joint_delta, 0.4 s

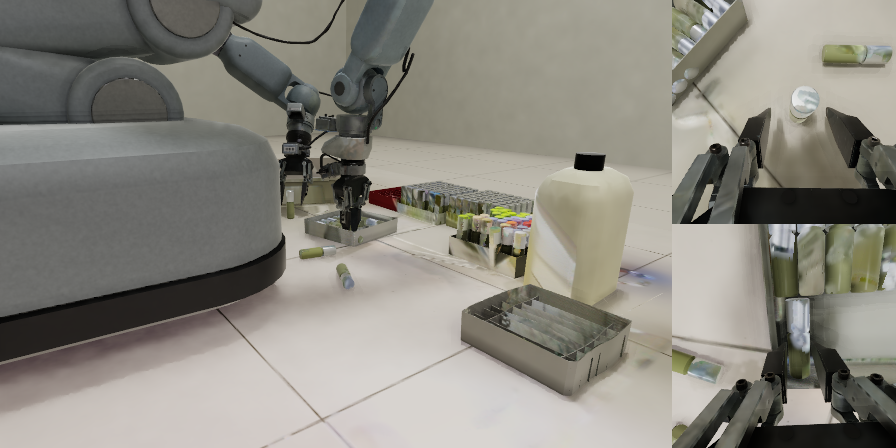R joints 8 85 -117 84 64 -31 1, 270 -41 24, -1 3 -100, 97 24 0, 23. L joints 39 -48 29 -65 16 -33 67, 261 207 44, -38 -43 -82, -76 66 0, 50. Camera -275 -802 310, 53 80 -28, 83 -55 0

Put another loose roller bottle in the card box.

R555499495563483489485528 L500500501500502494495458
